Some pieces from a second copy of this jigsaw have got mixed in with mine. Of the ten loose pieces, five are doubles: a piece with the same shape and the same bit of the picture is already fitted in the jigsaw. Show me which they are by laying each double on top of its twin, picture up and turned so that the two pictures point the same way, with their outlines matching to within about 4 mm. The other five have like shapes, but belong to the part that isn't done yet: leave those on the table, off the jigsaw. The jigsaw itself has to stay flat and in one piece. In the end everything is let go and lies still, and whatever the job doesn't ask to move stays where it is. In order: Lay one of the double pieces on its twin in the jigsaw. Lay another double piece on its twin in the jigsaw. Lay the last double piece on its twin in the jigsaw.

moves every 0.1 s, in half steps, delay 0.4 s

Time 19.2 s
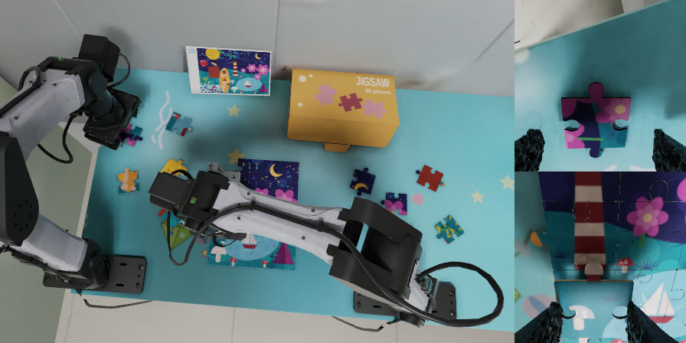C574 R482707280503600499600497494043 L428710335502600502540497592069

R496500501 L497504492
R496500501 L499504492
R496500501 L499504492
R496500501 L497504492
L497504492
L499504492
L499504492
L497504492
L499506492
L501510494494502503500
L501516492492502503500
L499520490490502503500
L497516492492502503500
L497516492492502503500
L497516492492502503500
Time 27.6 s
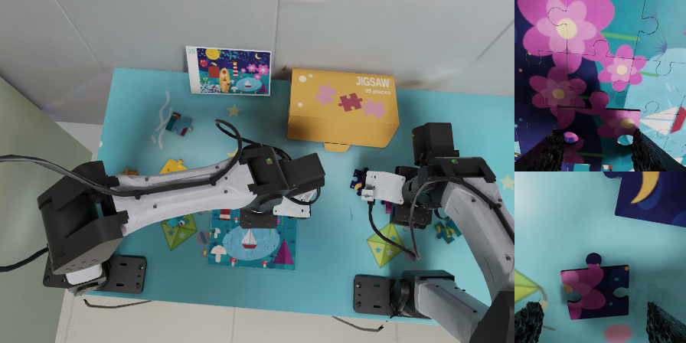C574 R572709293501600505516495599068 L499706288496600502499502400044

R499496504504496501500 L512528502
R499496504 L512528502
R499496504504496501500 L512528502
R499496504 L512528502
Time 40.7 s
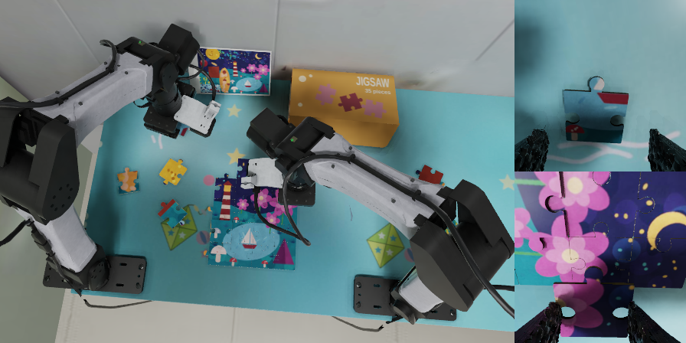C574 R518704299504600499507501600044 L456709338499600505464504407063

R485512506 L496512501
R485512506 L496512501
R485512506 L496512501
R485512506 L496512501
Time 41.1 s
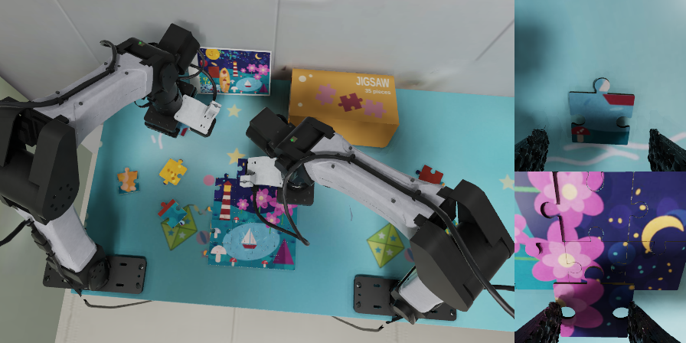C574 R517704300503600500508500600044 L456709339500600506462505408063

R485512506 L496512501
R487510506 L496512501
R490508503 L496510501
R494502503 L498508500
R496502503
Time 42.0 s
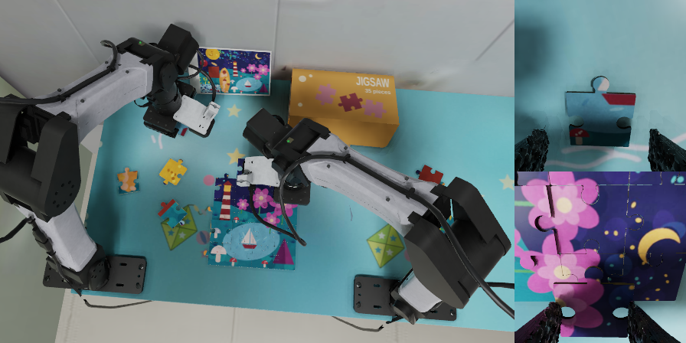C574 R516706300502600501508499600044 L455710339499600505461504408064

hold
hold
hold
hold
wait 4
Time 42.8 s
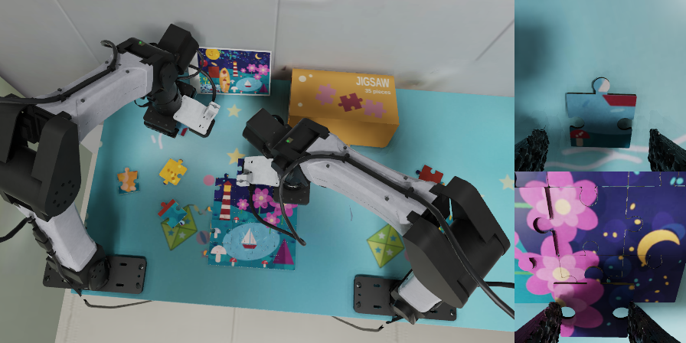C574 R516706300502600501508499600044 L456711339500600505461504408064

L502504500
L504508499500496500500
L504512497498496500500
L502516498496498503500
L502516498
L502516498496498503500
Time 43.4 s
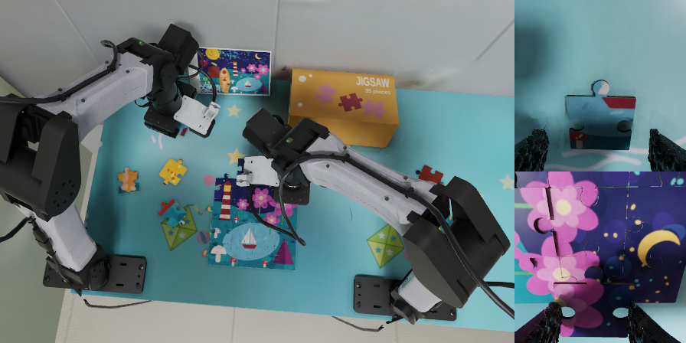C574 R516706300502600500508499600044 L456711339500600504461504408064

L502514498
L502512498498498502500
L502514498496498503500
L501518496
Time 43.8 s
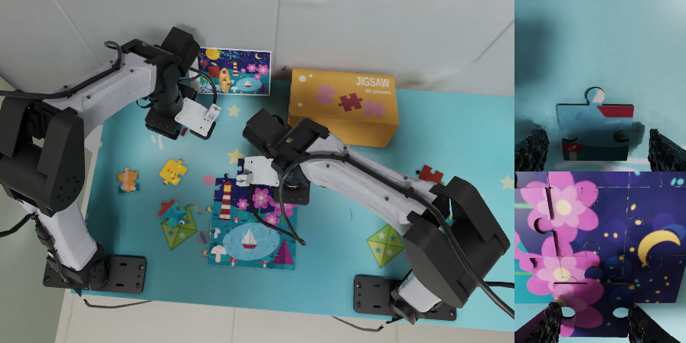C574 R516706300502600500508499600044 L455713338499600502461501408064

L500500500500500500500
hold
L500498500
L500498498
L500496498
L500494498
L500494498
R498510498 L500494498500500500471
R494516499500498500490 L500494498500500500471
R494520497 L498494498500500500483
R497522494 L498494498500500500493
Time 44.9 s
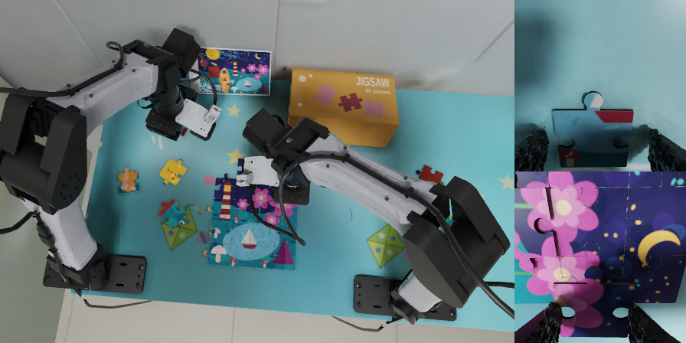C574 R516706300502600500508499600044 L455714338498600501461500408064

R501522494 L500494498500500500493
R505522493 L500494498500500500493
R509526489 L498494498
R509528489 L498494498
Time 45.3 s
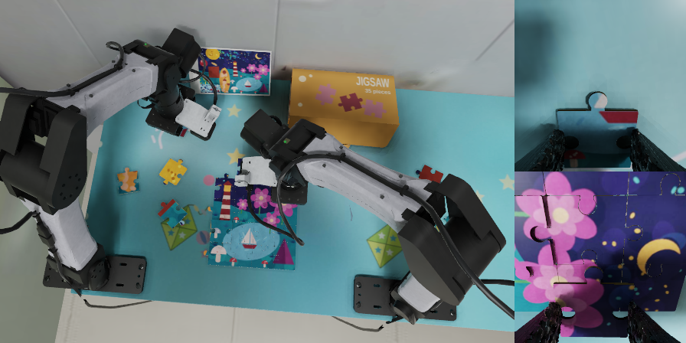C574 R515707301501600501508499600044 L455714338499600501461500408042

R511524488 L498494498
R509520489 L498494498
R509514489 L498494498
R511514488 L498494498
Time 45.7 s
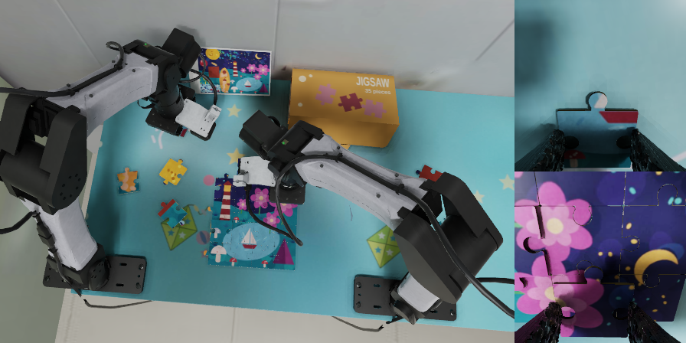C574 R514709301500600502507498600044 L455714338499600501461500408042

R511514488 L500494498
R512514486 L500494498
R512512486 L500494498
R512512486 L500494498
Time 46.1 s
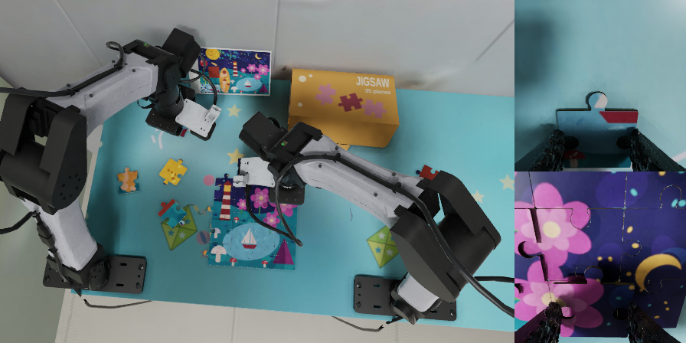C574 R513710302500600502507498600044 L455714338499600501461500408042

R510512487 L500494498
R512512486 L500494498
R512512486 L500494498
R512512486 L500494498
R512512486 L500494498
R510512487 L500494498
R509508489 L500494500
R505504493 L500494502
R503504496 L500494502
R503504496 L500494502
R504502497 L500494500
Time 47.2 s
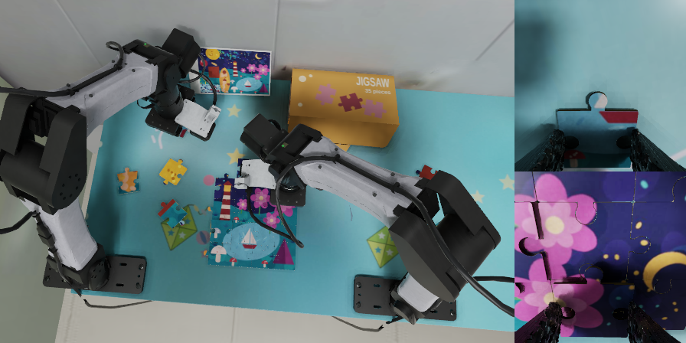C574 R514711301501600501507499600044 L455714338498600500461499408042

R504502497 L500494502
R504502497 L500494502
R503502496 L500496502
R504502497 L500496502
R504502497 L500494502
R504502497 L502494502
R504502497 L500494502
R504502497498500500515 L500486502
R504502497498500500515 L500476502
R502500498500500500511 L500468502
L503460508
R502474500 L505458509
R502446500 L505458509
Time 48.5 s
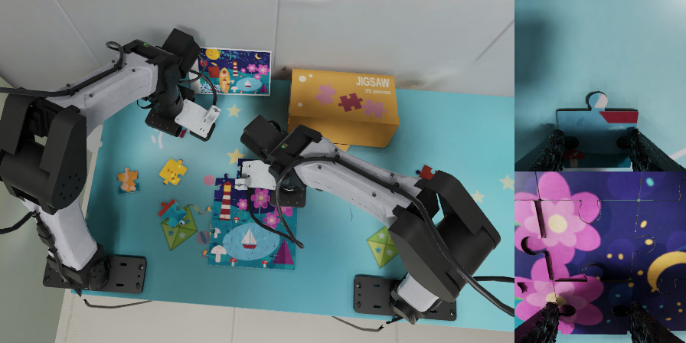C574 R514712300501600501507499600047 L455714338498600500461499408042

R519436504502524500510 L517458479502478500490
R533426508502550502510 L530456452502458500490
R564430512504584503505 L549456415504428497490
R587438515506608503500 L561466381502408498490
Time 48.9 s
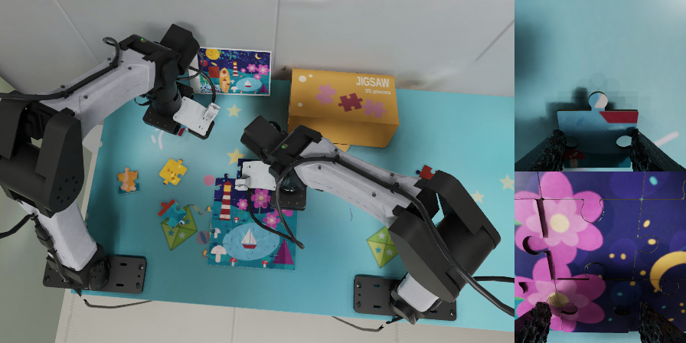C574 R515712300502600500507500600058 L455710337498600499461499408042

R611456513504630503500 L567480354496386501490
R622472504500642502500 L570488347496370501490
R624486506500648502500 L573496341496356499490
R620492506503650504500 L575500337496346499490
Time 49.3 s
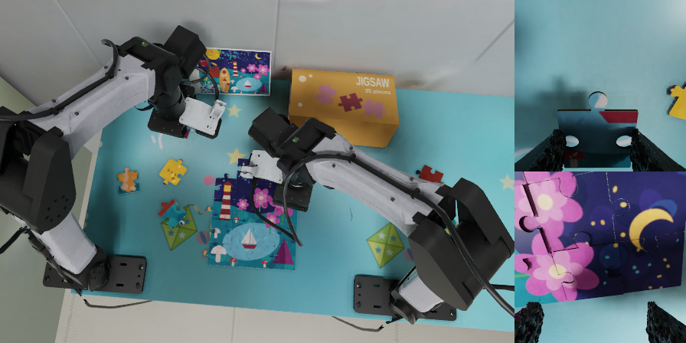C574 R519705301500600501531499595067 L460703330499600502478502402042

R608502508503644506500 L577506334498338498490
R596510511507636505500 L582510330498334498490
R567520517509614507500 L580518332498334498490
R543526518511598507500 L579524334500336498490
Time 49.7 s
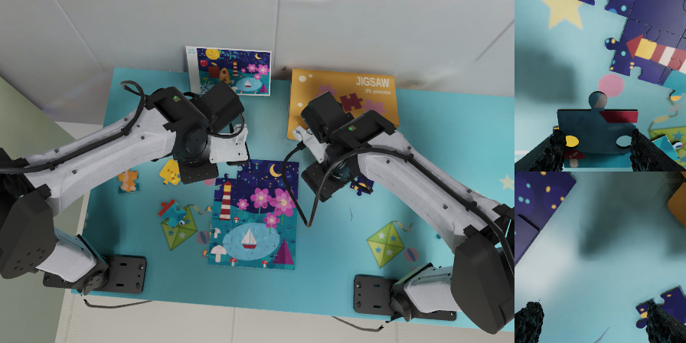C574 R538702303500600502585499552067 L472700306498600501528501404042

R519518520513564504500 L568538360500348498490
R507512521513538504500 L561554385500362498490
R503502520512520502500 L547558427502394498490
R504498516510510501500 L532558467502428498490
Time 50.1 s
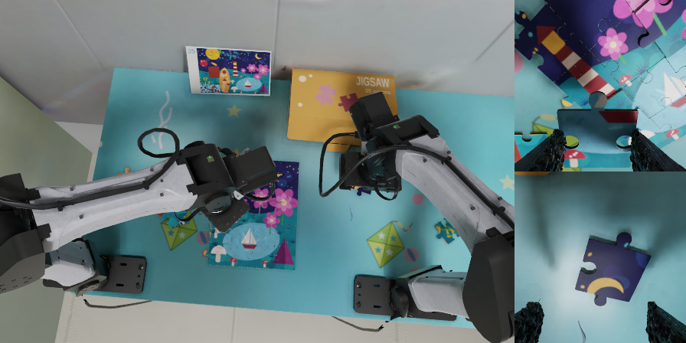C574 R553707302501600500599499488067 L483700285497600499574502433042

R506494513508506501500 L522538499503456496490
R506492511506504499500 L521526507505474493490
R505492509506504499500 L519524508505484495490
R507492509506504499500 L515524506504490497490
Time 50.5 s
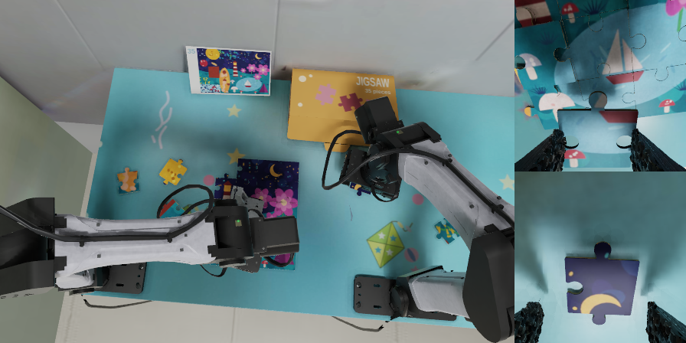C574 R554710303500600502595501469067 L489704267496600498597503478042

R507492509506504499500 L513522506504494497490
R507492509506504499500 L511522507504494499490
R507492509506504499500 L511522507504494499490
R507492509 L511522507504496499490
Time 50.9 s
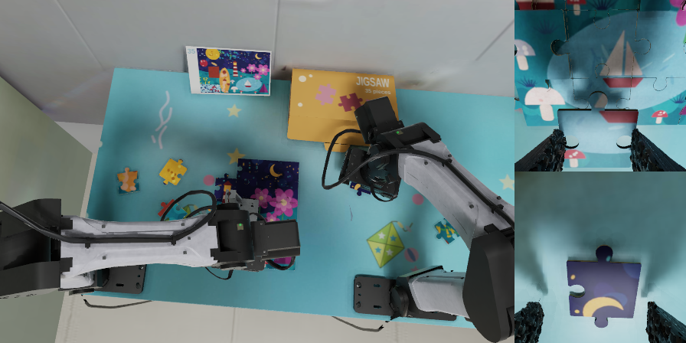C574 R554710303499600503595502469067 L490705267498600498600502490042

R507492509 L511522507504496499490
R507492507 L511522507504496499490
R507492507 L511522507504496499490
R505492505 L511522507504496499490
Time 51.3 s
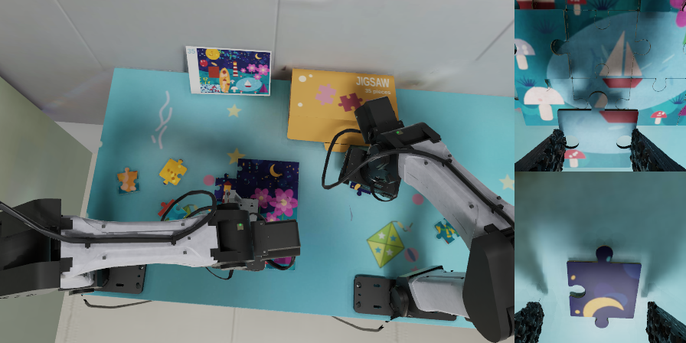C574 R553710304499600503595502468067 L490705267498600498600501491042

R505492505 L511522507504496499490
R505492505 L511520507
R505492505 L507512505
R505492505 L504506503
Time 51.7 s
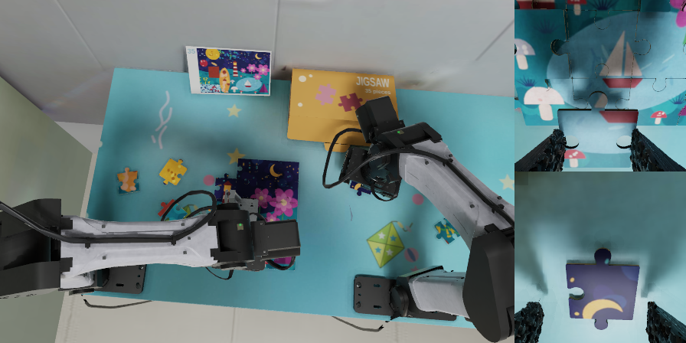C574 R554710304499600503594502467068 L490706267498600498600502491042

R505492505 L503504504
R503494504 L501504504
R503496504 L501502504
L499504504
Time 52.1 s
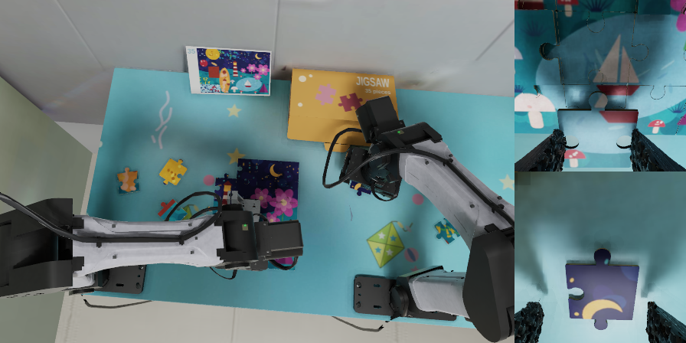C574 R554710304499600504594502467068 L491708267498600498600501493042

L499504504
L499504504
L498504502
L498502502
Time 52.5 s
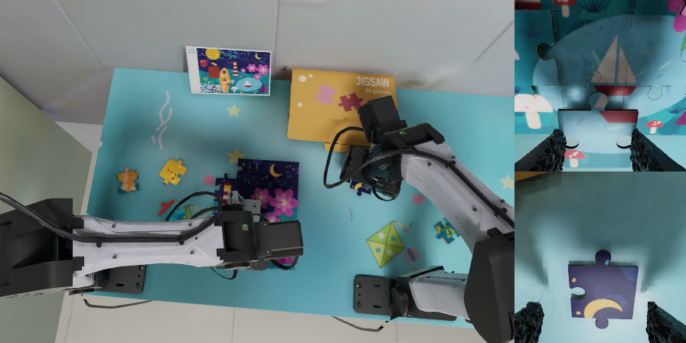C574 R554709304499600505594503467068 L492708267499600498600501493042

L499502504
L499502504
R504504501498498498500
R506508503
R506512499496498497500
R504518497494496497500
R503522494489496495500
R503526492487496496500
R505528489487496496500
R505524489487496496500
R505526489487496496500
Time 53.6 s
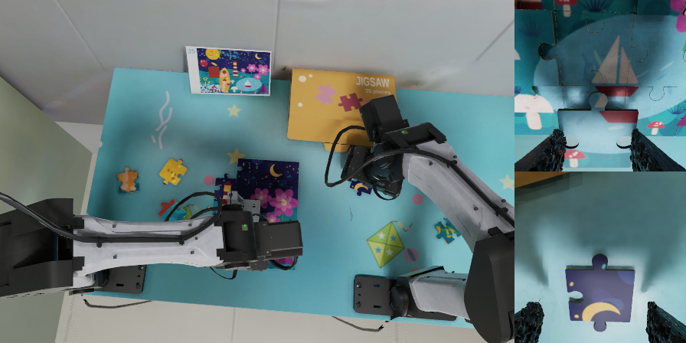C574 R555709305499600505594503466068 L491708267499600498600501493042

R504528487485496496500
R504526487487496496500
R504526487487496496500
R500500500500500500500
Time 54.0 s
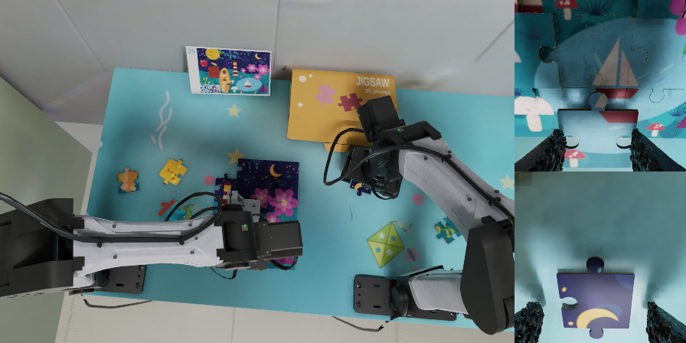C574 R555712304500600501594501466068 L491708267499600499600501493042

hold
R500500500
hold
R500500500500500500469 L498508500
R500500500500500500469 L496514503
R500500498500500500485 L496516503
R500500498498500500493 L500516502
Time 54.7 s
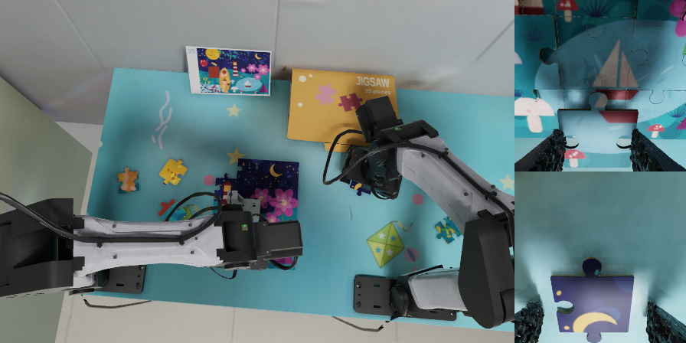C574 R555713304500600500594500466068 L491708267499600499600501493042

R500500498498500500493 L504516503
R500500498498500500493 L504512503
L504512503
L504512503
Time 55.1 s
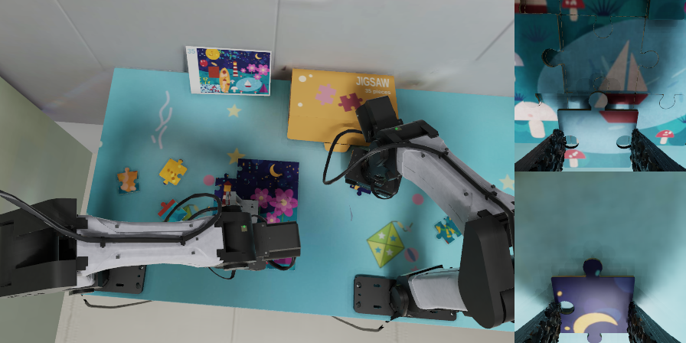C574 R555713304500600500594500466044 L490710267498600499600502493042

L504508503
L503504504
L504500503
L503500504
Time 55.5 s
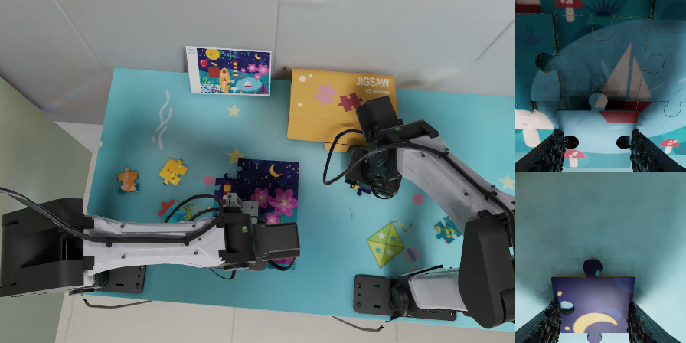C574 R555713304500600500594500466044 L490712267498600499600502493042

hold
hold
hold
hold
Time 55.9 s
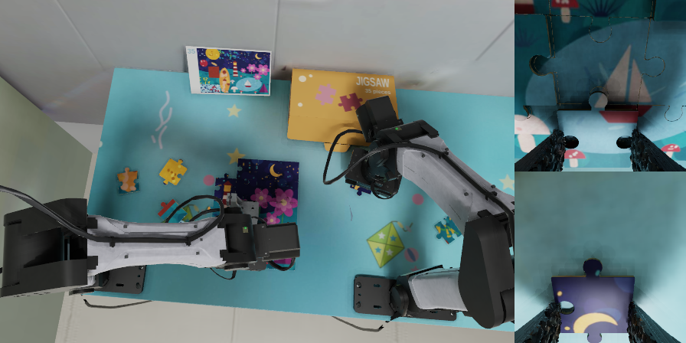C574 R555713304500600500594500466044 L491713267498600499600502493042

hold
hold
hold
hold
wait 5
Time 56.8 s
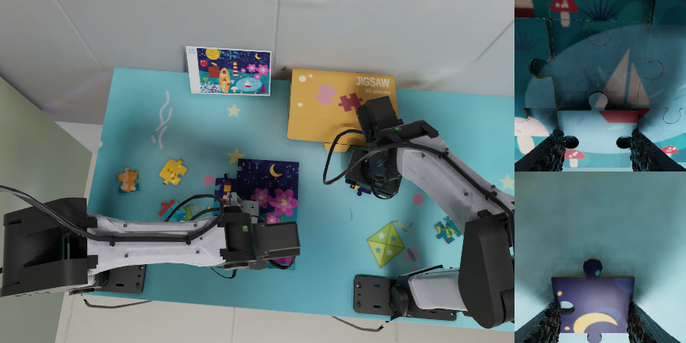C574 R555713304500600500594500466044 L491713268499600499600501494042

R500472502 L500500500500500500515
R500446502 L500498500500500500515
R482438504502478500490 L500498500500500500511
R466444501502458500490
R441454498502430500490 L500472500
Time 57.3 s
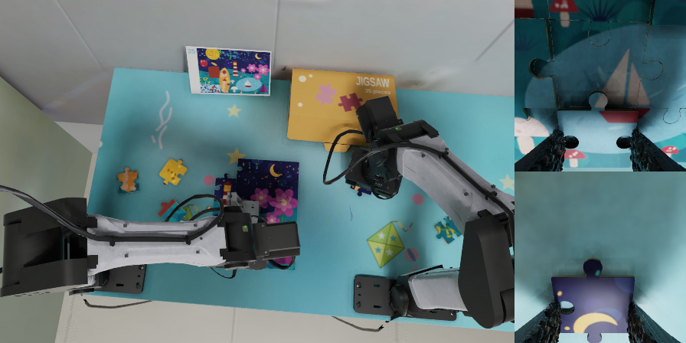C574 R555713303500600499594499466044 L491713268499600499600501493043

R419462499500410498490 L500446500
R404470505500392498490 L478430517500500500525
R396482508499382496490 L460416536500500498525
R394492508499374496490 L424412563500500498513
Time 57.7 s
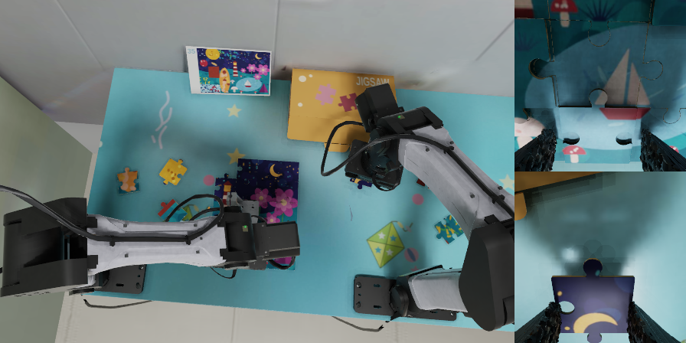C574 R552705306500600500597500475044 L491713268499600499600501493054

R390494509499370496490 L397416576
R391498513499370496490 L370426584499506506500
R391504513501370496490 L352438584495510511500
R402514509501376496490 L348442585495512511500
